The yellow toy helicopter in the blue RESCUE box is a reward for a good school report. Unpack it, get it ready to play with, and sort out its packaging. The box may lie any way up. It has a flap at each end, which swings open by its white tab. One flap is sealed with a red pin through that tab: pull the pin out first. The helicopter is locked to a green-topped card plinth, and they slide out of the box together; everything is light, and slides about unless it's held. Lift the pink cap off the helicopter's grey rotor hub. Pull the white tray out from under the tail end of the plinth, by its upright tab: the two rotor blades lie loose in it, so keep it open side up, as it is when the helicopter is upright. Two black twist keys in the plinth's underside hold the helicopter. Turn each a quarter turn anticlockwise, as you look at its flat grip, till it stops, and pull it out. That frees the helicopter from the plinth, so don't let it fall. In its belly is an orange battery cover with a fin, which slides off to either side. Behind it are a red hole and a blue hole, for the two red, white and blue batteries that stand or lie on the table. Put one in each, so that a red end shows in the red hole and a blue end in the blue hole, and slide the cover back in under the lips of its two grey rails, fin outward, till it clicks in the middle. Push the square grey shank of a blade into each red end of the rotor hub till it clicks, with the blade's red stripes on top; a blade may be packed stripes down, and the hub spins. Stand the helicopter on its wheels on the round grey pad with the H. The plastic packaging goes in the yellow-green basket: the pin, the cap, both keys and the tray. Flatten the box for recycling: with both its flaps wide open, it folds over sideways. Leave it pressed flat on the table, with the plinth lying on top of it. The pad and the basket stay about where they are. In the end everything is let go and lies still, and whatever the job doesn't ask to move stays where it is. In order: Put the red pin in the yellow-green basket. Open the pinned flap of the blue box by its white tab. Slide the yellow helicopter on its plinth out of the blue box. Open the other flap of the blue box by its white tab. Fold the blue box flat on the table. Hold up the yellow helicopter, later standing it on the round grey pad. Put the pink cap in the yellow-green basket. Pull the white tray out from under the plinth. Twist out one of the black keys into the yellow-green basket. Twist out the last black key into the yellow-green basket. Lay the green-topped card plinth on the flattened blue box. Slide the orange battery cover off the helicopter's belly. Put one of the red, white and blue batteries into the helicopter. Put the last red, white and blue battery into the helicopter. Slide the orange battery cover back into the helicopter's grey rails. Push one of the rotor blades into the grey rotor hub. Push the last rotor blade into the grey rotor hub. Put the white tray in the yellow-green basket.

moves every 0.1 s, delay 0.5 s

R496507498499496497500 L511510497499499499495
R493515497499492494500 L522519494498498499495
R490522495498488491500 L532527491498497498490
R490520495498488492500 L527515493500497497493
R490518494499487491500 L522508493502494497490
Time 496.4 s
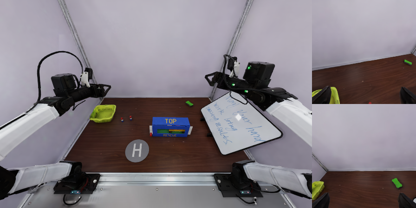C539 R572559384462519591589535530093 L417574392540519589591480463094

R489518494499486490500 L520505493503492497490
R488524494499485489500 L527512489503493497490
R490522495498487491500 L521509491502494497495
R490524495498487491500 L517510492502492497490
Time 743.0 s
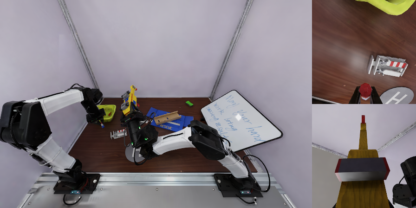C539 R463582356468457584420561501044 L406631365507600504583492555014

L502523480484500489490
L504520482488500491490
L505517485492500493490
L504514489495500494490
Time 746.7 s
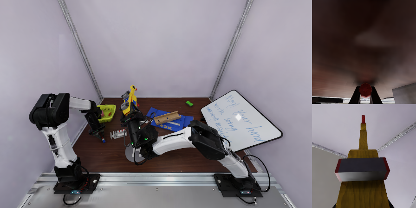C539 R463582356468457584420561501044 L404657354530589464576501565015

hold
L500487499
L500475499
L500464499502499502500
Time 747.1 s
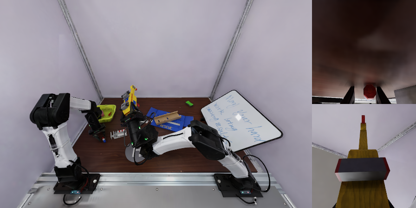C539 R463582356468457584420561501044 L403658354529588463576502565030

L501456501507499504500
L501453501515499509500
L502451500521499513500
L502459497523499515500
L501468493523498517500
L499480495524497517500
L497487500526497518500
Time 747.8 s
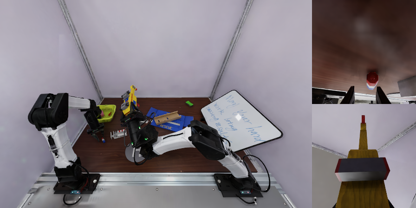C539 R463582356468457584420561501044 L403653352526588462577505564030

L497492505529497518500
L496495510531497518500
L497498513532496518500
L497499516533495517500
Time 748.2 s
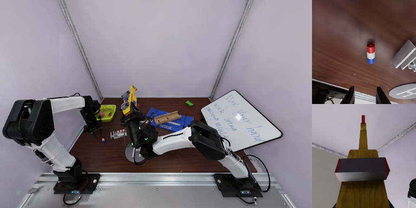C539 R463582356468457584420561501044 L404642349513597478579503562030

L499498520534495516500
L499496522535494516500
L501492524536494515500
L502490524537493515500
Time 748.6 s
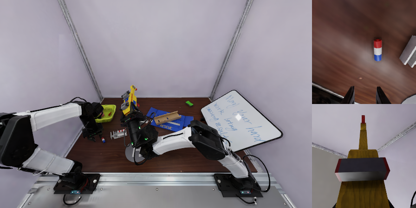C539 R463582356468457584420561501044 L404641344498600494580505559030

L503486525537492514500
L503483525538492513500
L503482524537491511500
L503484522535491510500
